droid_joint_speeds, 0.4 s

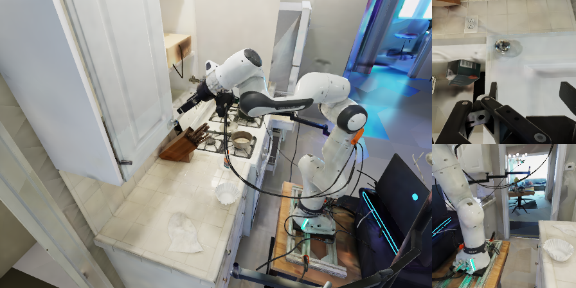R joints 42 -16 -17 -98 -32 126 36, 606 158 607, 77 -4 -64, 5 100 0, 80. Camera 230 888 1041, 25 -75 -61, -95 -31 0

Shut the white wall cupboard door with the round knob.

[0.06, 0.00, -0.04, 0.01, -0.02, -0.02, 0.01, 0.08]
